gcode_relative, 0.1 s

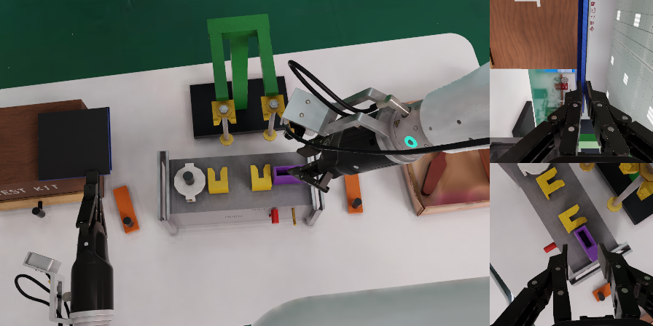R 505 -81 269, 21 37 -91, 87 -49 0, 33. L 543 283 157, 100 2 0, 0 0 100, 6. Camera 253 27 980, 34 -3 -94, -8 -100 0

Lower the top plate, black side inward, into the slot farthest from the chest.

T1 G91 G1 X0.0 Y0.0 Z0.0 A0.0 B0.0 C0.0 S34.3
T2 G91 G1 X-0.6 Y0.1 Z-1.5 A0.0 B0.2 C0.0 S0.0
